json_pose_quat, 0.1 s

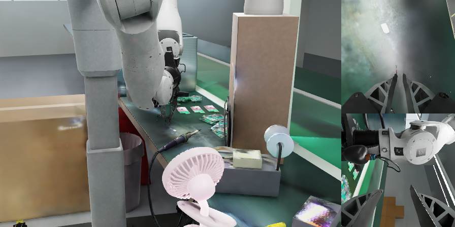R 221 -54 219, 49 87 -1, 1 1 100, 47. L 213 60 14, -3 -14 -99, -99 15 1, 14. Camera -35 -1157 450, 20 93 -31, 98 -21 0
{"right": {"position": [0.221, -0.054, 0.219], "rotation": [0.179, 0.183, 0.688, 0.680], "gripper": 0.047}, "left": {"position": [0.213, 0.060, 0.014], "rotation": [0.056, 0.651, -0.756, 0.044], "gripper": 0.014}}

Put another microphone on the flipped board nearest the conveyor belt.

{"left": {"position": [0.215, 0.061, 0.013], "rotation": [0.053, 0.650, -0.757, 0.045]}}
